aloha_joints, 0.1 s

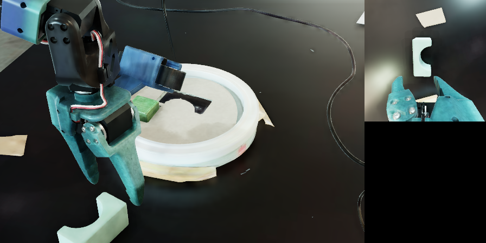R joints -3 -1 19 69 -18, 200 -1 48, 3 -3 -100, -94 34 -4, 46. Camera 368 -316 373, -23 77 -60, 96 28 -2
[-0.056, -0.021, 0.323, 1.203, -0.322, 0.40]

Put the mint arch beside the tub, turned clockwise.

[-0.060, 0.027, 0.402, 1.086, -0.327, 0.39]
